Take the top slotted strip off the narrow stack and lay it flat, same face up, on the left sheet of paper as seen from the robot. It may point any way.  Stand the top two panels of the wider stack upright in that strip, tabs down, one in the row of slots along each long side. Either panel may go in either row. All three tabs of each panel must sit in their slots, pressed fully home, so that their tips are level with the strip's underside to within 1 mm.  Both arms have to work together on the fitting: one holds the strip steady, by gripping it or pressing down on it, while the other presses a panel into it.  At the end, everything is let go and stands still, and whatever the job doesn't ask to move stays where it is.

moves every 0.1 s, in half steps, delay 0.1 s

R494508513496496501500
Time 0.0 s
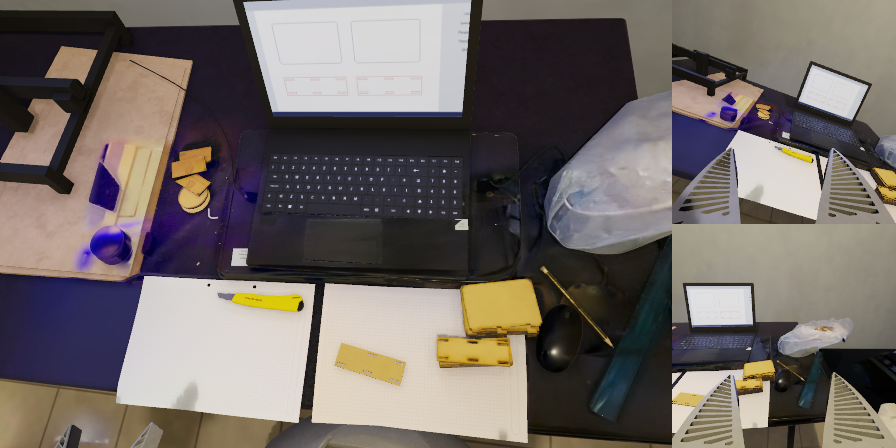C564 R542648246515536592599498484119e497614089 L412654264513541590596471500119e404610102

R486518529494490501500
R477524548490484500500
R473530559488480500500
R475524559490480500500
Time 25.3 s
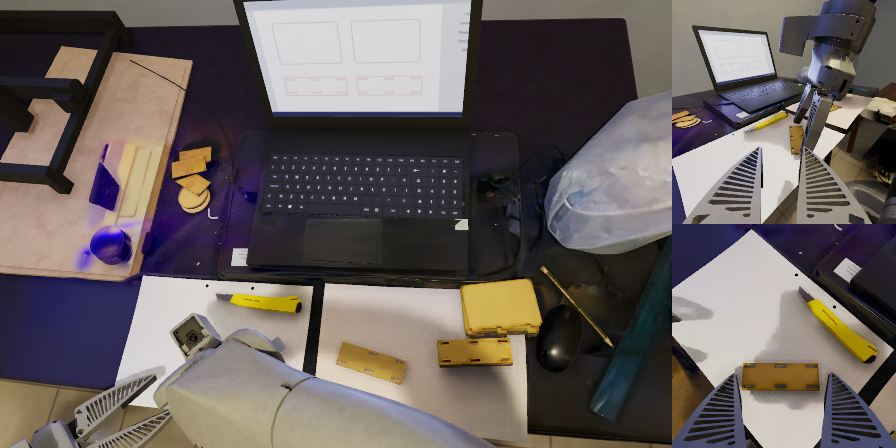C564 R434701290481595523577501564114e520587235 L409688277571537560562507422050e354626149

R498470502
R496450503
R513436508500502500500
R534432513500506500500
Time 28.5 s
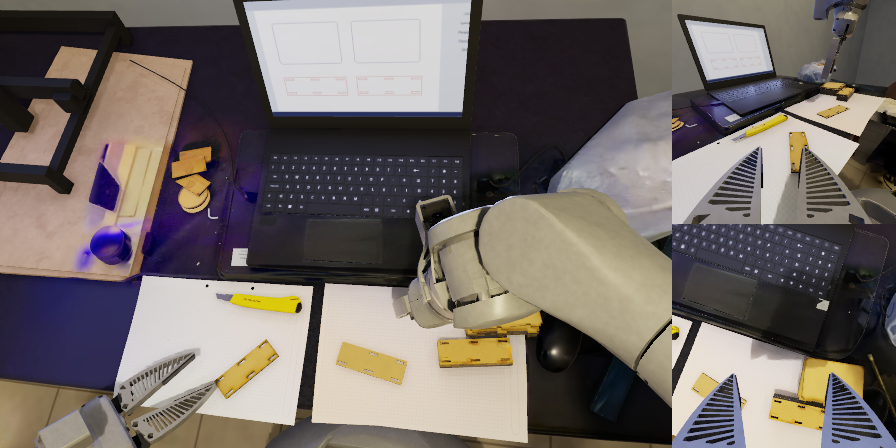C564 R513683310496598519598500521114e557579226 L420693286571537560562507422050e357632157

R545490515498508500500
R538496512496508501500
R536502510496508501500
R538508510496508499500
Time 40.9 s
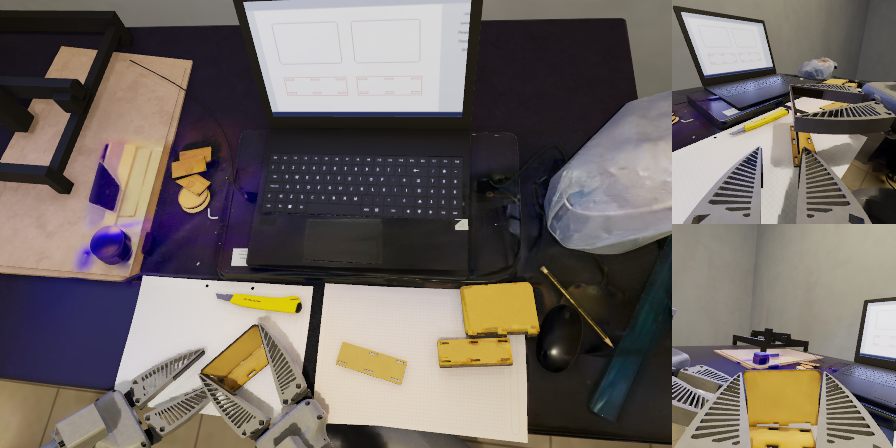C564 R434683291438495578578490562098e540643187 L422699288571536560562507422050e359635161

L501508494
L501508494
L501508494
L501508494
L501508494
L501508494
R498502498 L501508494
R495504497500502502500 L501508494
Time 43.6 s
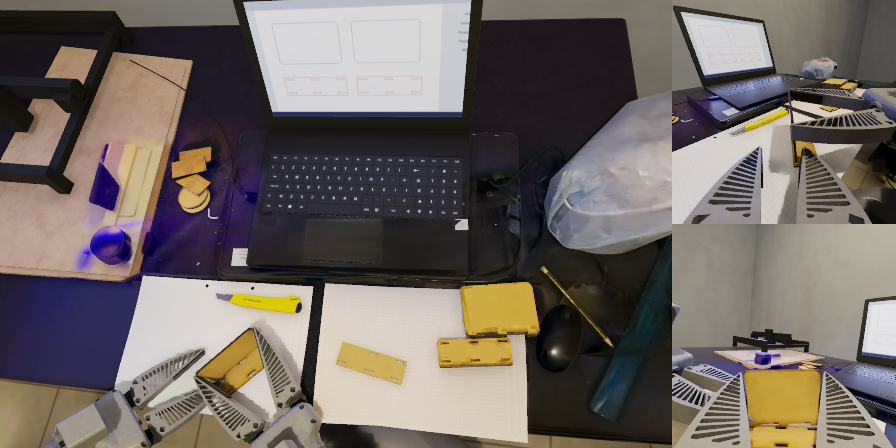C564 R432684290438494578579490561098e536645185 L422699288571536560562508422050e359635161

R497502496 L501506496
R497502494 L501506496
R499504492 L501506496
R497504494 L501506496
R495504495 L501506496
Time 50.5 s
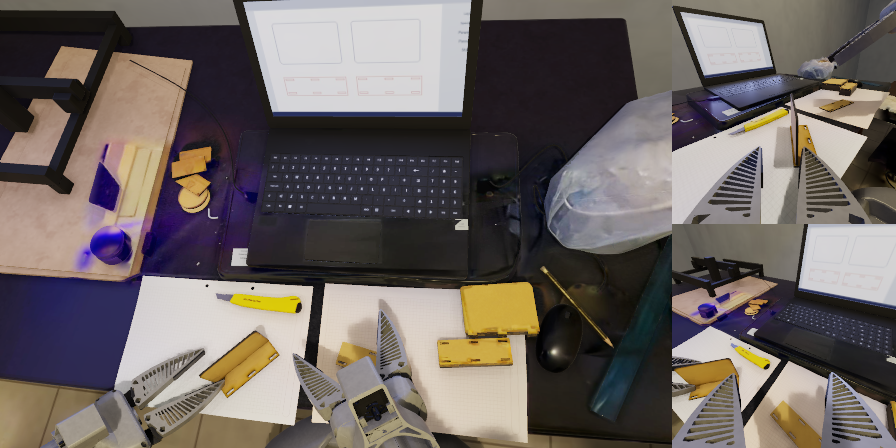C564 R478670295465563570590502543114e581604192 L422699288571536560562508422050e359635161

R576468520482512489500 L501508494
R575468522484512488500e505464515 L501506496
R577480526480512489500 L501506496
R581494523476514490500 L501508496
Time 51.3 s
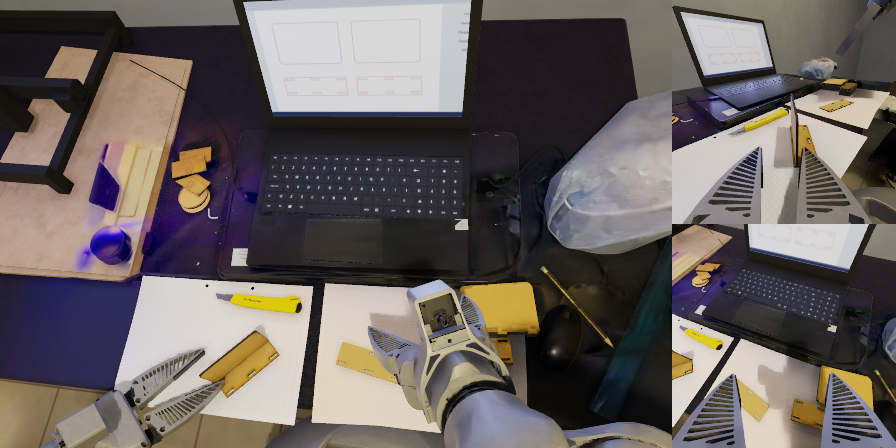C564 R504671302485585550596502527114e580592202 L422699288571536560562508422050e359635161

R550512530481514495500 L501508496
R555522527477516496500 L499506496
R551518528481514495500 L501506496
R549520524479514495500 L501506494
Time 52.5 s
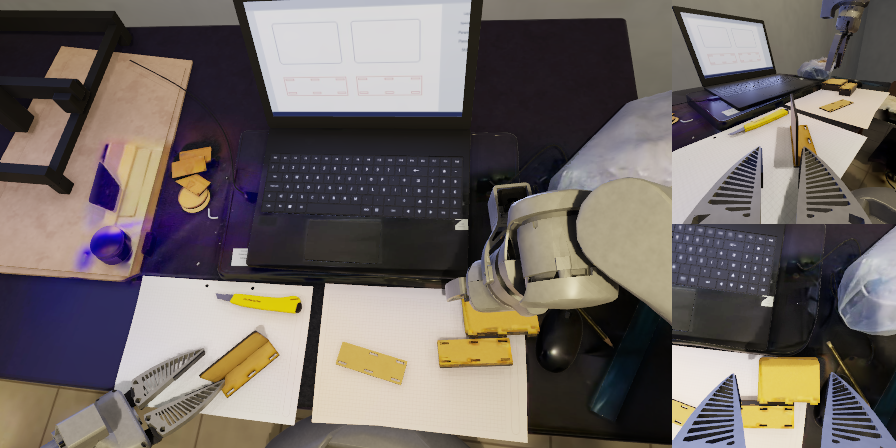C564 R530684313500598518600500503114e560586224 L422699288571536560562508422050e359635161

R502506502494504501500 L499506496
R504508499494504501500 L499506496
R502510500494504501500 L499508496
R502510500494504503500e474494514 L499508496
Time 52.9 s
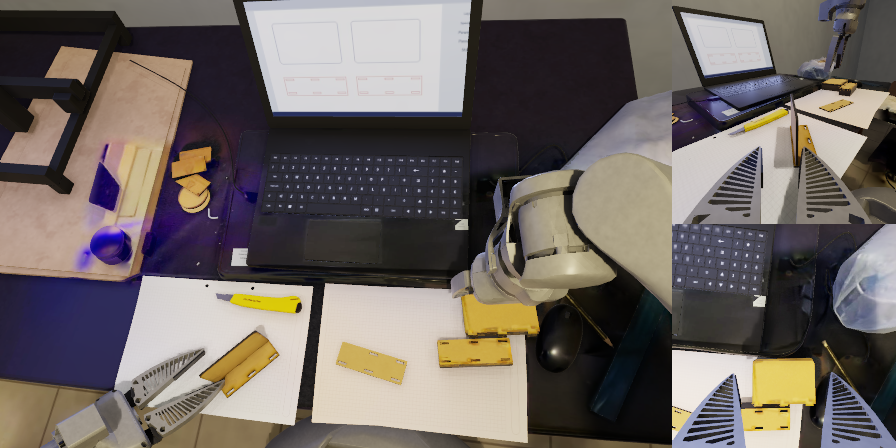C564 R531687313500599513600500500114e555587226 L422699288571536560562508422050e359635161

R504510499494504503500e472494515 L499506496
R501496508 L499506496
R497494509 L499506496
R499494504 L499508496
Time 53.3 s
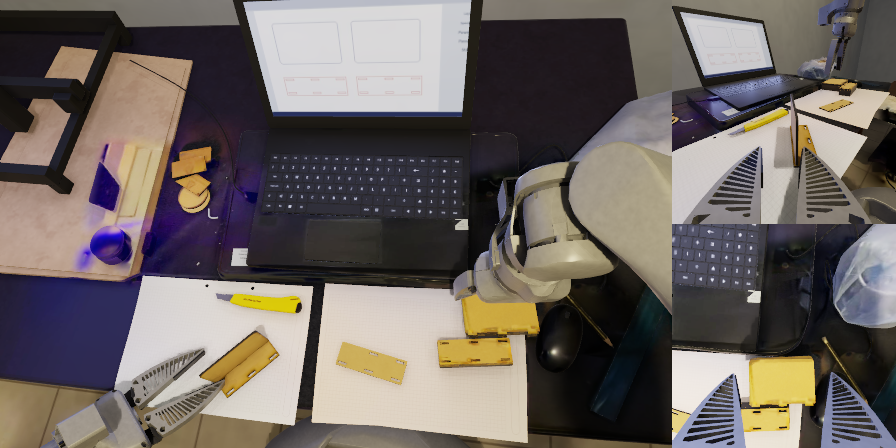C564 R532688313499599511600501499114e552586228 L422699288571536560562508422050e359635161

R501496504 L499508496
R501496504 L499506496
R501496504 L499506496
R503496504 L499506496
R503496504 L499506496
R503496504 L499506496
R503496504 L499508496
R503496504 L499506496
R503496504 L499506496
R502496502 L499508496
L499506496
L499506496
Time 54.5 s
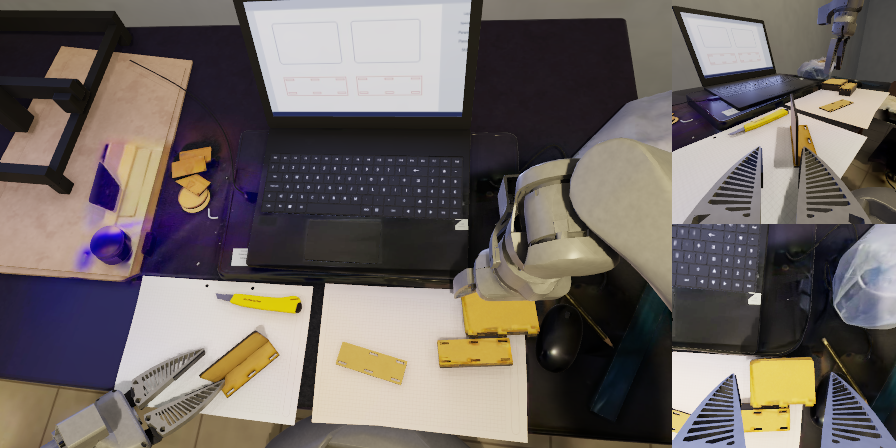C564 R532687313499599512600501499114e552586228 L422699288571536560562508422050e359635161

L499506496
L499508496
R499512504 L501506496
R499524506 L499506496
R501532504 L499508494
R500532500498498500500 L499508494
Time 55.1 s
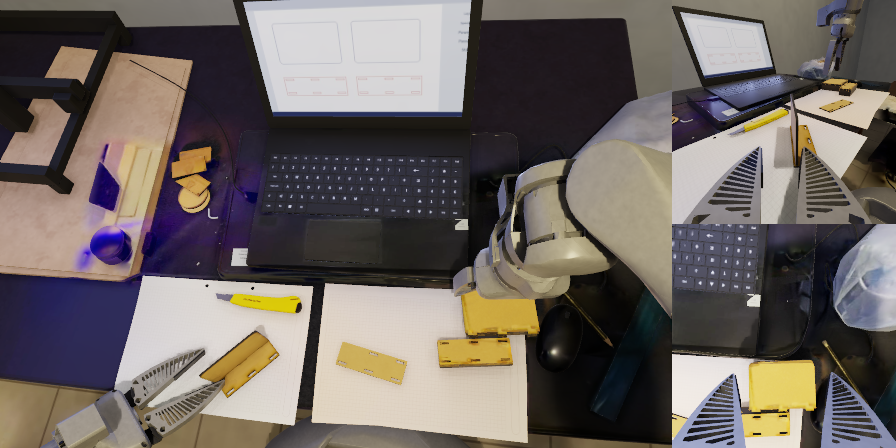C564 R532690315499599512600501499114e550588229 L422699288572536560562508422050e359635161

R498528500 L499508496
R497522496 L499508496
R497518496 L499508496
R499518496 L499506494
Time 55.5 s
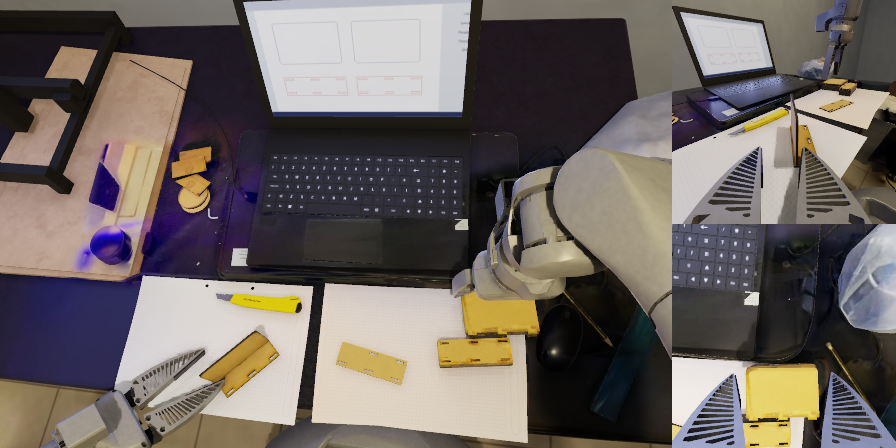C564 R532693315499599512600501500114e548590229 L422699288571536560562508422050e359635161

R499518494 L499506494
R501516496 L499508496
R502514498 L499508496
R500516498e496496503 L499508496
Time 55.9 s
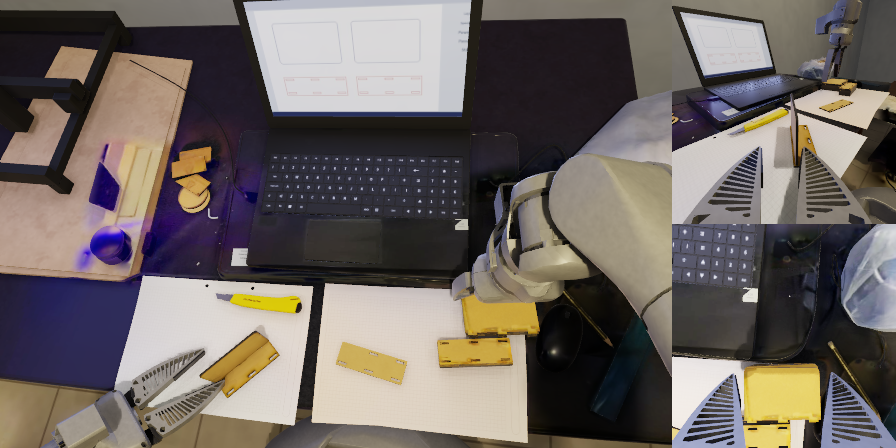C564 R532695315499599511600501500114e547590229 L422699288572536560562508422050e359635161

R500514498e496496503 L499506496
R493498509 L499506496
R491496510 L499508496
R493496507 L499508496
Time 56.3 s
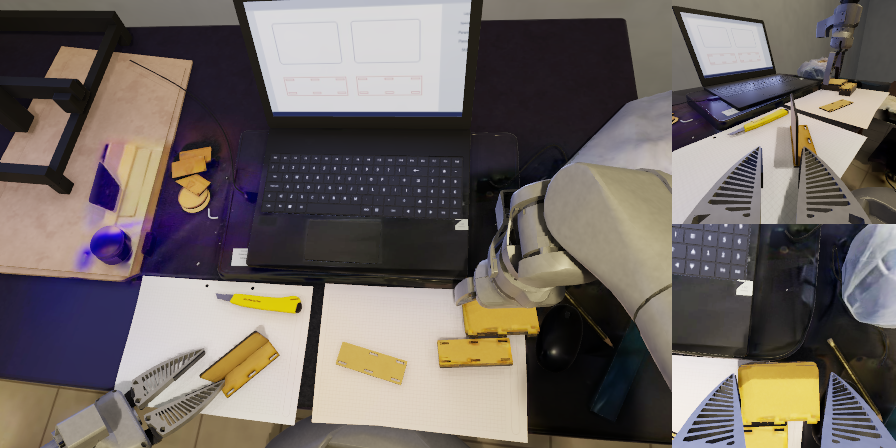C564 R533697314499599511600501500114e547590229 L422699288572536560562508422050e359635161

R495498505 L499506496
R496498503 L499506496
R496498503 L499508496
R496498503 L499508496
R495498505 L499506496
R495498505 L499506496
R496498503 L499508496
R496498503 L499508496
R496498503 L499506496
R497498505 L499506496
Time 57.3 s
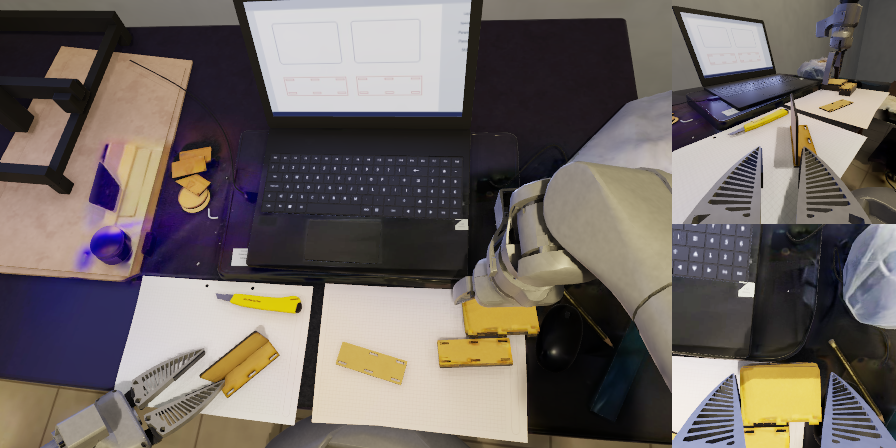C564 R532697314499599511600501500114e547590229 L422699288572536560562508422050e359635161

R497498505 L499506496
R497498505 L499508496
R496498503 L499508496
L499506496
L499506496
R498498502 L499508496
R498498502 L499508496
L499506496
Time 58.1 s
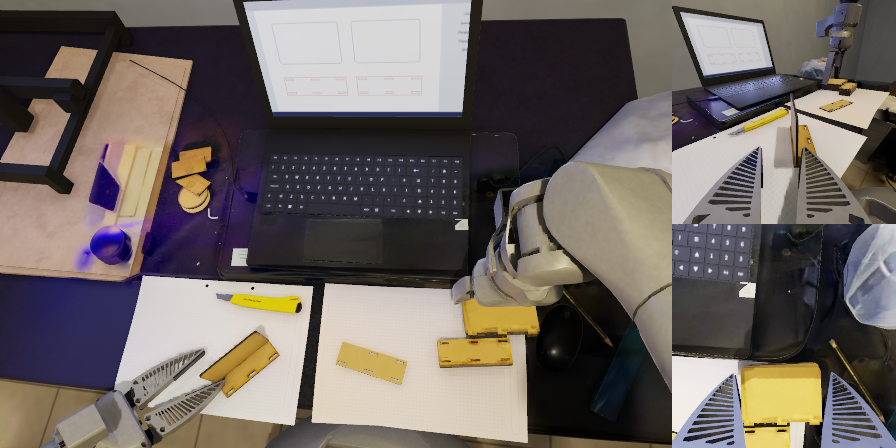C564 R532697314499599511600501500114e547590229 L422699288572536560562508422050e359635161

R499498504 L499506496
R499498504 L499506496
L499508496
L499508496
L499506496
L499506496
R498500500500500500495 L499506496
R498500500500500500495 L499508496
R500500500500500500492 L499508496
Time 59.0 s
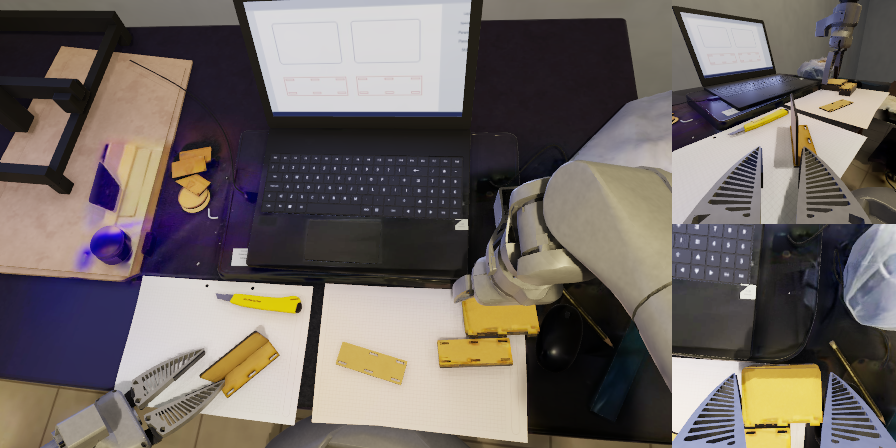C564 R532697315499599511600501500108e546590229 L422699288572536560562508422050e359635161

R500500500500500500492 L499506496
R500500500500500500492 L499506496
R502502500500500500492 L499506496
R502500500500500500492 L499506496
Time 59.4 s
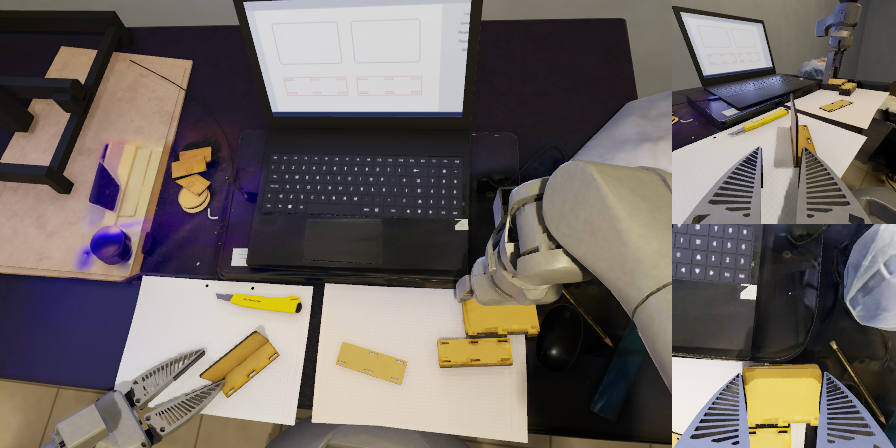C564 R532697315499599511600501500098e546590230 L422699288572536560562508422050e359635161

R502500500500500498492 L499508496
R500500498500500498495 L499508496
R500502498500500500495 L499506496
R500502498500500500506 L499506496
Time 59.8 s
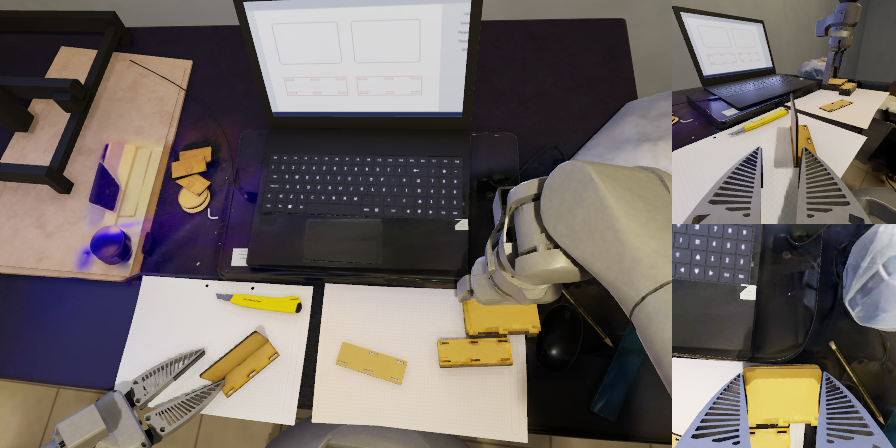C564 R532697315500599511600500500097e546590230 L422699288572536560562508422050e359635161

L499506496
L499508496
L499508496
L499506496
L499506496
L499506496
L499508496
R500500498500500500514 L499508496
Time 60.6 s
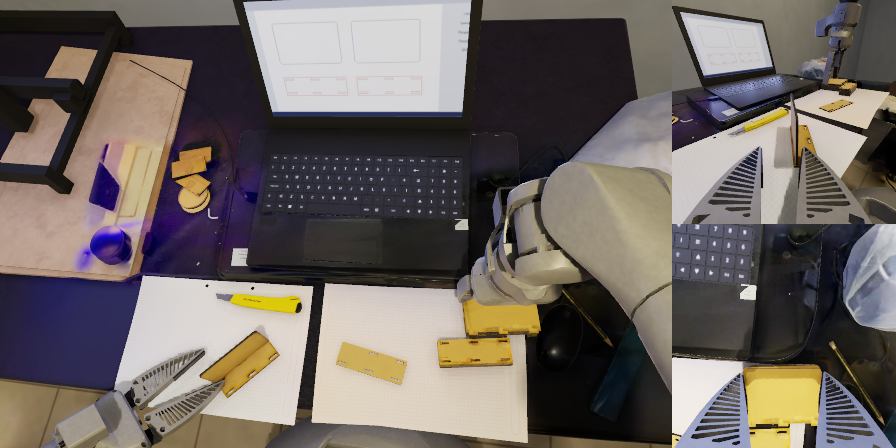C564 R532697315500599511600500500099e547590229 L422699288572536560562508422050e359635161

R500500498500500500509 L499506496
L499506496
L499506496
L499506496
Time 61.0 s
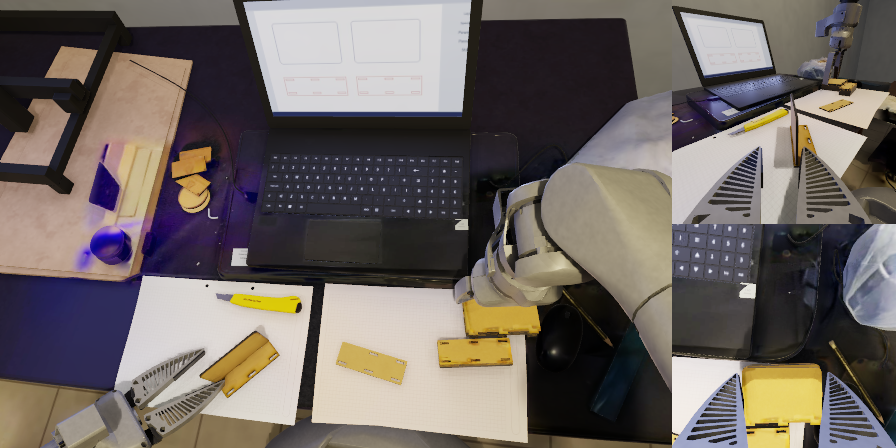C564 R532697314500599511600500500106e547590229 L422699288572536560562508422050e359635161

L499508496
R498500500 L499508496
R498502500 L499506496
L499506496
L499508496
L499506496
L499506496
L499508496
L499508496
L499506496
L499506496
R500500500498500500495 L499506496
R500500500498500500495 L499508496
R503504495498500500492 L499508496
R505506493500500500492 L499506496
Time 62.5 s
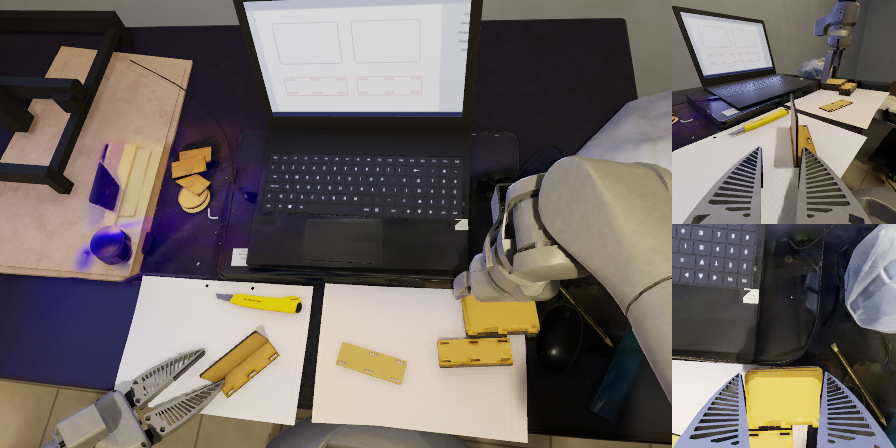C564 R531696316498599512600502500097e546590230 L422699288572536560562508422050e359635161

R507504493500500498492 L499506496
R507504493498500498492 L499506496
R507502493498500498495 L499508496
R505504493498498498495 L499508496
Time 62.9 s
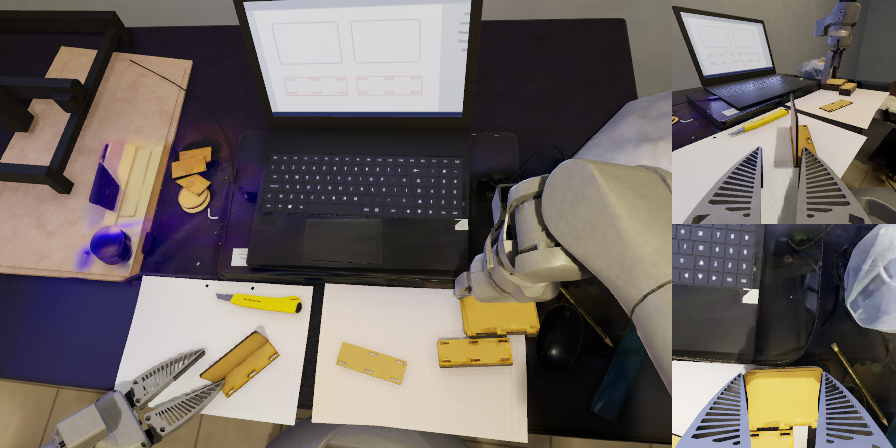C564 R531696316499599512600502499096e546590230 L422699288572536560562508422050e359635161

R505504493498498498506 L499506496
R505504493 L499506496
R507504491 L499506496
R507504491 L499506496
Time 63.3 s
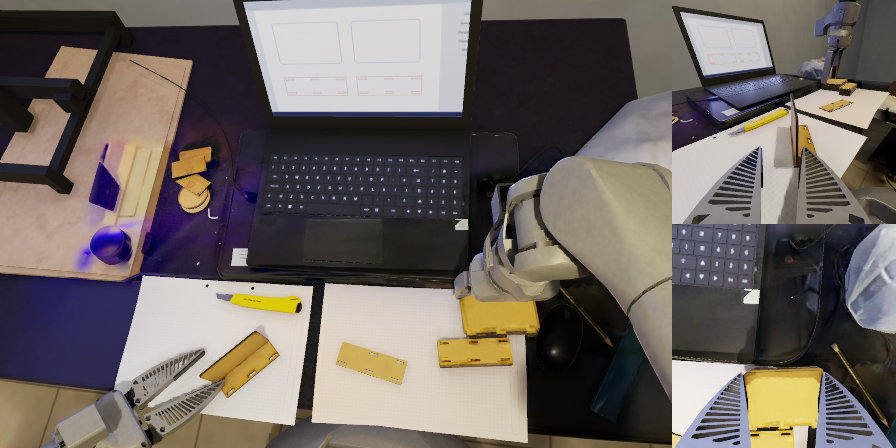C564 R531696316498599512600502500096e545590230 L422699288572536560562508422050e359635161

R507504493 L499508496
R505504493 L499508496
R505504493 L499506496
R505504493 L499506496
R507504493 L499506496
R507504493 L499506496
R507504493 L499508496
R507504493 L499508496
R507504493 L499506496
R507504493 L499506496
R505504495 L499506496
R505504495 L499508496
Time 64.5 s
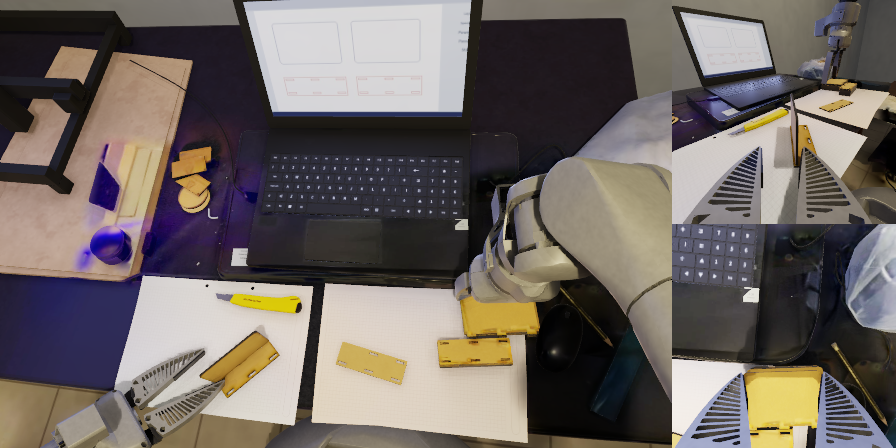C564 R531696315498599511600502500096e545590230 L422699288572536560562508422050e359635161

R503502495 L499508496
R503502495 L499506496
R504502497500500498509 L499506496
R504500499 L499506496
R506500499 L499506496
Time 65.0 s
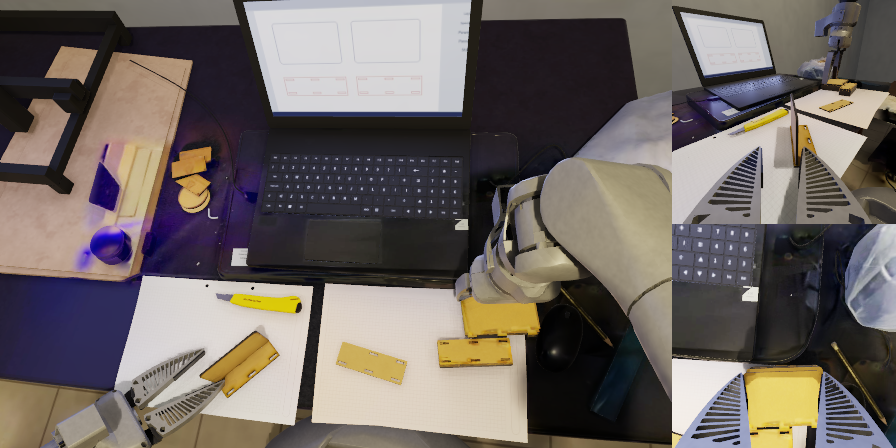C564 R531697315499599511600501500097e545590230 L422699288572536560562508422050e359635161

R506498499 L499508496
R506498499 L499508496
R504500499 L499506496
R504500499 L499506496
R506498499 L499508496
R504500499 L499508496
R504500499 L499506496
R504500499 L499506496
R504500499 L499506496
R504500499 L499508496
R504500499 L499508496
R504500499 L499506496
R504500499 L499506496
R504498499 L499508496
R504496499 L499508496
R504496499 L499506496
R502496500 L499506496
L499506496
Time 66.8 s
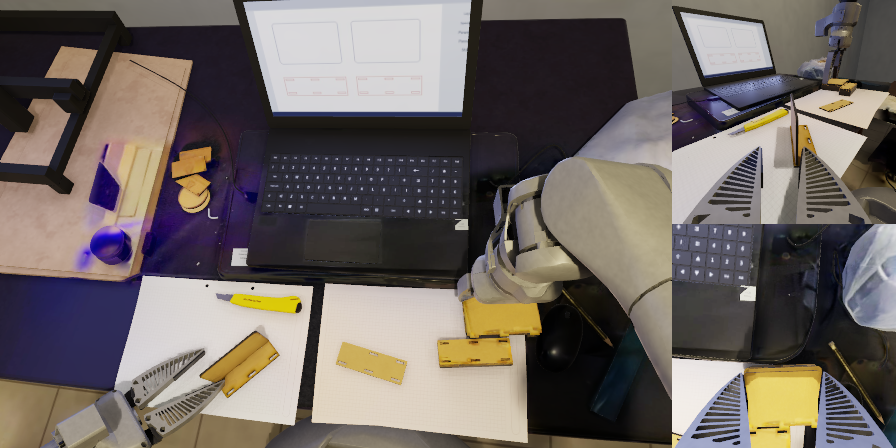C564 R532696315499599511600501500097e546590230 L422699288572536560562508422050e359635161

R498496500 L499506496
R498496500 L499506496
R498496500 L499508496
R496496503 L499508496
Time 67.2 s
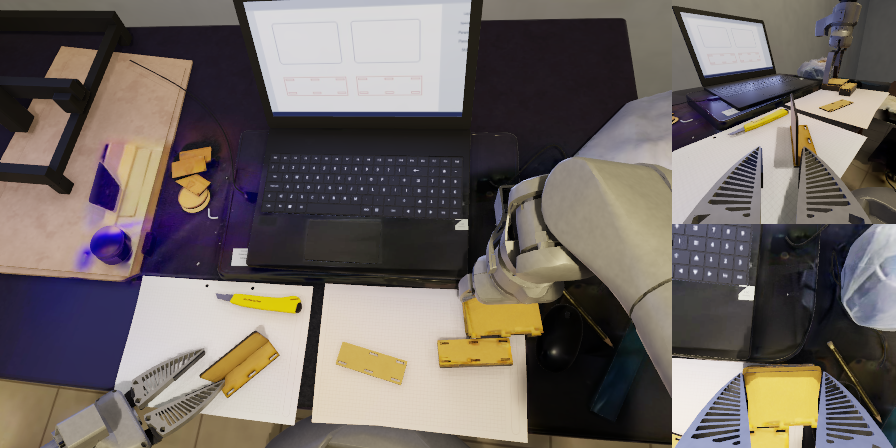C564 R533696315500599511600500500097e546590230 L422699288572536560562508422050e359635161

R494496503 L499506496
R494498503 L499506496
R494498503 L499506496
R494498503 L499508496
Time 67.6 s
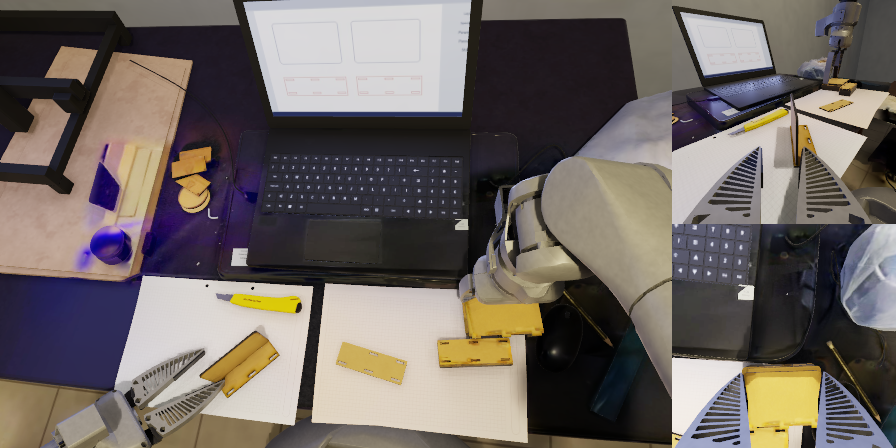C564 R533696315500599511600500500097e546590230 L422699288572536560562508422050e359635161

R494496503 L499508496
R494498503 L499506496
R494498501 L499506496
R496498501 L499506496
R496498503 L499508496
R496496503 L499508496
R494498503 L499506496
R494498503 L499506496
R494498503 L499506496
R496498503 L499508496
R496498503 L499508496
R496496501500500502514 L499506496
R498496498500500502512 L499506496
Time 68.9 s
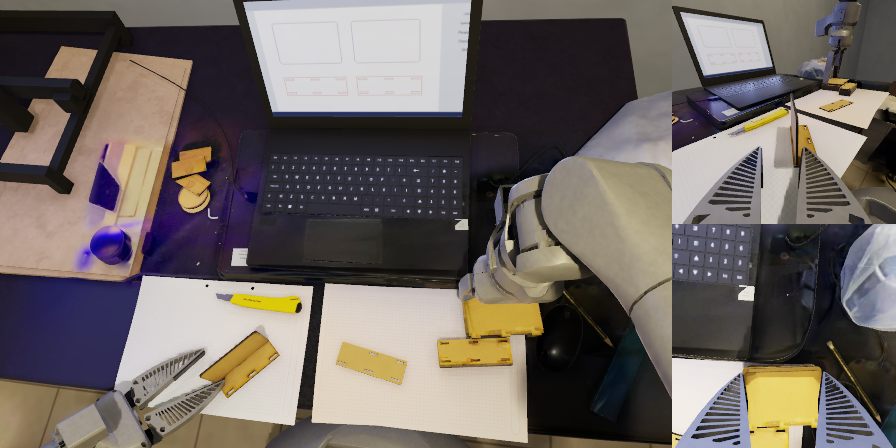C564 R533696315500599511600500500101e546590230 L422699288572536560562508422050e359635161

R498496498500500502506 L499506496
R496494501 L499508496
R494494503 L499508496
R493494505 L499506496
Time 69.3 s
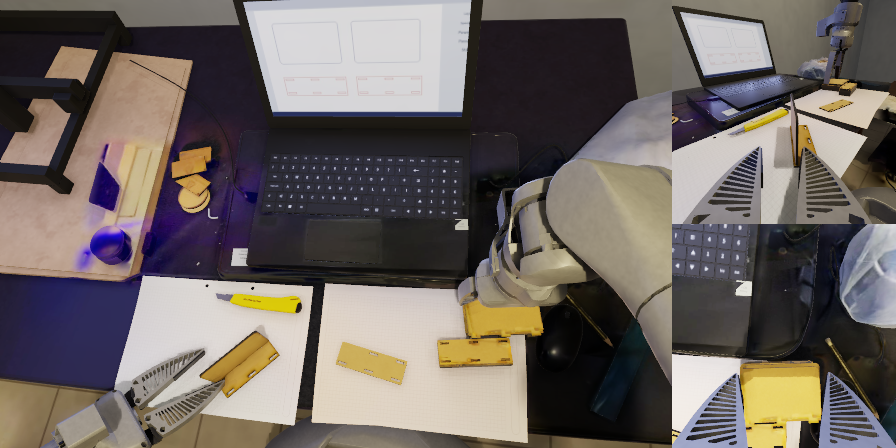C564 R533697313500599510600500500108e547590229 L422699288572536560562508422050e359635161

R493494507 L499506496
R491494508 L499508496
R491494508 L499506496
R491494508 L499506496
R491494508 L499508496
R491494508 L499508496
R491494508 L499506496
R493494505 L499506496
R493494505 L499506496
R495496505 L499508496
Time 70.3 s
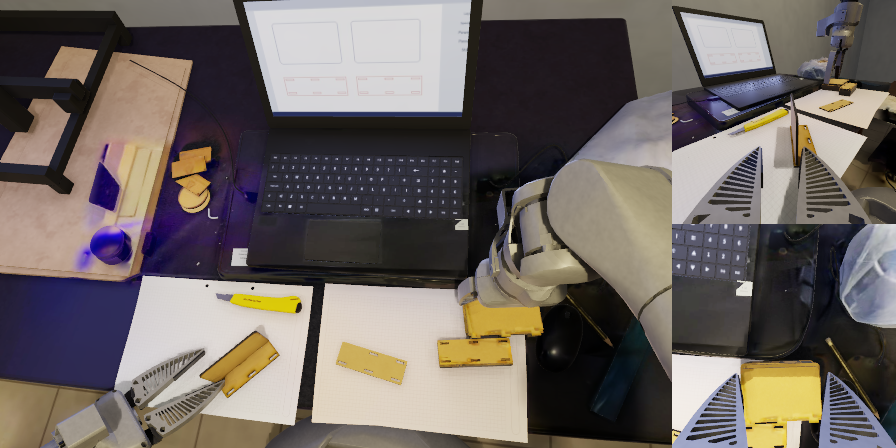C564 R533696313500599510600500500108e547590229 L422699288572536560562508422050e359635161

R495496507 L499508496
R495496505 L499506496
R495496505 L499506496
R495496505 L499506496
R495496505 L499508496
R495496505 L499508496
R495496505 L499506496
R495496505 L499506496
R495496505 L499506496
R495496505 L499508496
R494496503 L499508496
R494498503 L499506496
R496498503 L499506496
R497496505 L499506496
R495496505 L499508496
R493498505 L499508496
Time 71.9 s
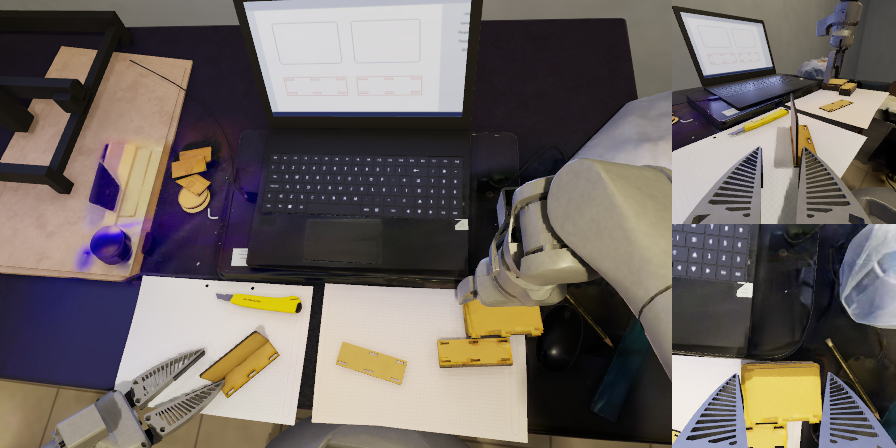C564 R533696314500599511600500500108e547590229 L422699288572536560562508422050e359635161

R492498503 L499506496
R492500503 L499506496
R490500504 L499506496
R492502503 L499508496
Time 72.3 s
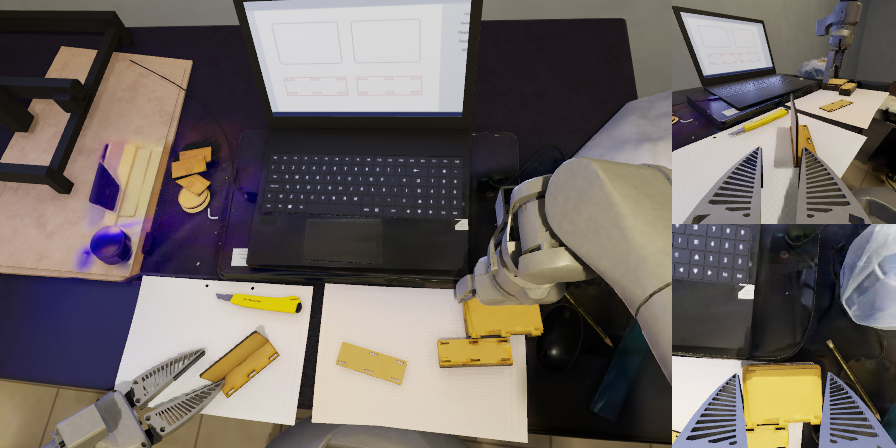C564 R532696315500599511600500500108e546590230 L422699288572536560562508422050e359635161

R494506501 L499508496
R496506499 L499506496
R498506498 L499506496
R498506498 L499506496
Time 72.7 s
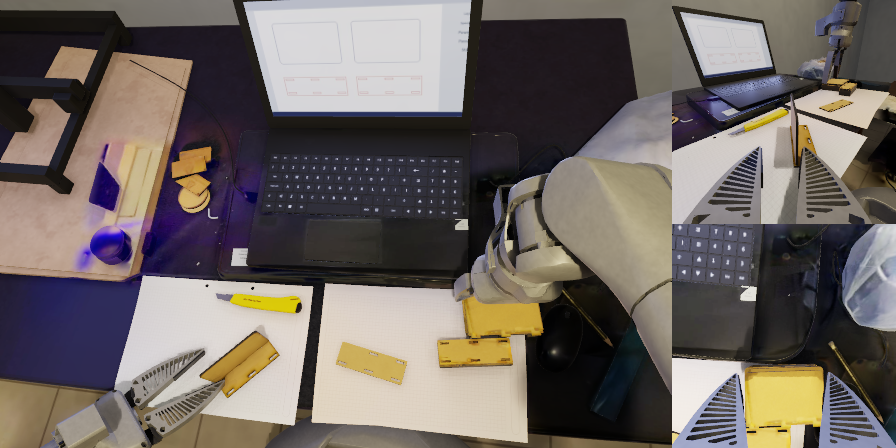C564 R532696315499599511600501500108e546590230 L422699288572536560562508422050e359635161

R498504498 L499508496
R498504498 L499508496
L499506496
L499506496
L499506496
L499508496
L499508496
L499506496
L499506496
L499508496
L499508496
R502500502 L499506496
L499506496
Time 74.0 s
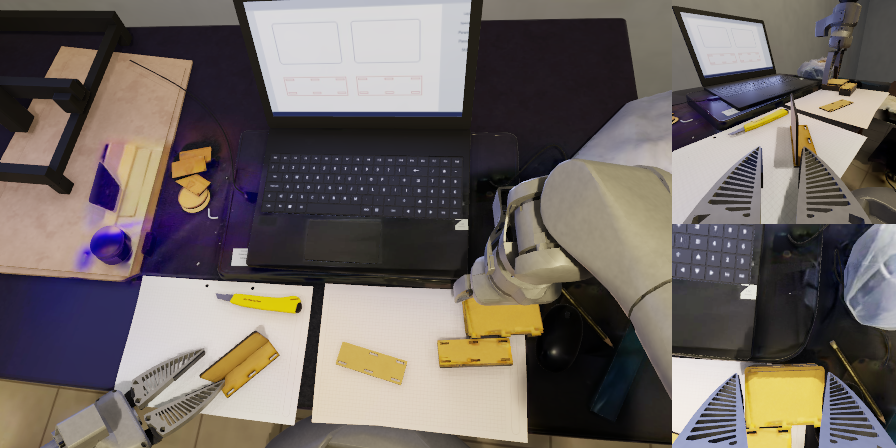C564 R532697315499599511600501500108e546590230 L422699288572536560562508422050e359635161

R502502500 L499506496
L499506496
R502502498 L499508496
L499508496
L499506496
L499506496
L499508496
L499508496
L499506496
L499506496
L499506496
L499508496
L499508496
R502500500500500500495 L499506496
R502500500500500500495 L499506496
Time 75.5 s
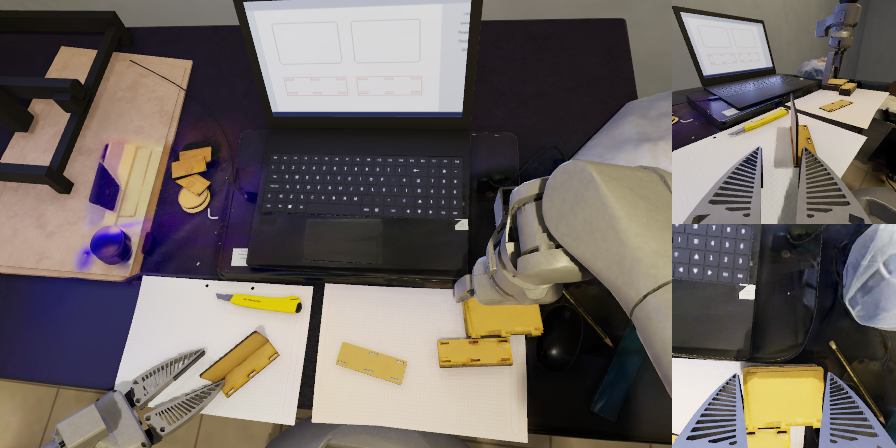C564 R532697315499599511600501500105e546591230 L422699288572536560562508422050e359635161

R500500500500500500495 L499506496
R500500500500500500495 L499508496
R500500500500500500495 L499508496
R500500500500500500495 L499506496
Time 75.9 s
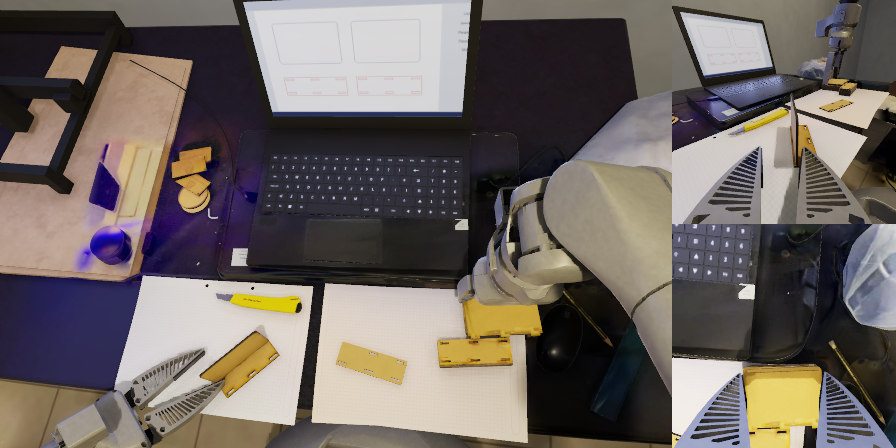C564 R532697315499599511600501500098e546591230 L422699288572536560562508422050e359635161

R500500500500500500495 L499506496
R500500500500500500495 L499506496
R500500500500500500508 L499508496
L499508496
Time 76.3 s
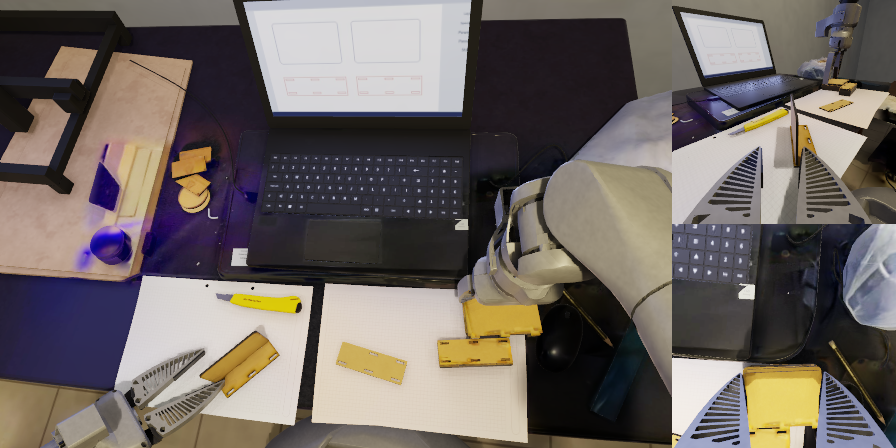C564 R532697315499599511600501500098e546591230 L422699288572536560562508422050e359635161

L499506496
L499506496
L499506496
L499508496
L499508496
L499506496
R500498500500500500506 L499506496
R500496500 L499508496
R500492500 L499508496
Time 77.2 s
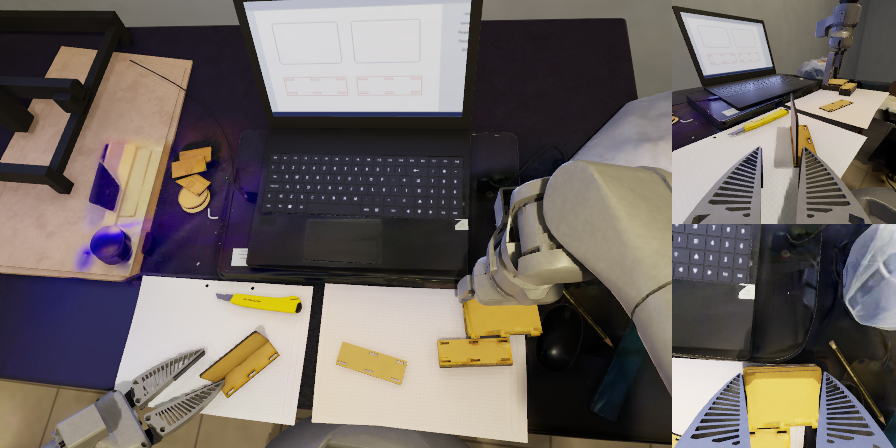C564 R532697315499599511600501500098e547590229 L422699288572536560562508422050e359635161

R500488500 L499506496
R496474499506500499500 L499506496
R491460495510498500500 L499508496
R472444492521494503500 L499508496
